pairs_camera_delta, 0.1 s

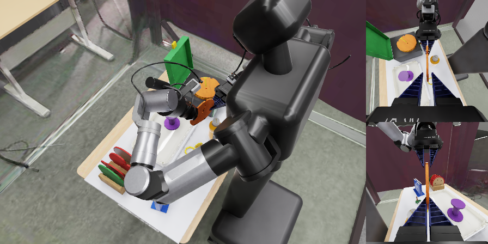R 119 -61 1213, -74 57 -37, -68 -61 41, 6. L 46 -48 1111, 50 3 87, 67 62 -41, 25. Camera 1182, 0 -55 -84

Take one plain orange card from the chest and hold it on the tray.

R: position x=+0 y=+0 z=+0 rotation rx=+0.0 ry=+0.0 rz=+0.0 grip=-6 | L: position x=+5 y=+1 z=+8 rotation rx=+0.0 ry=-0.1 rz=-0.1 grip=+1
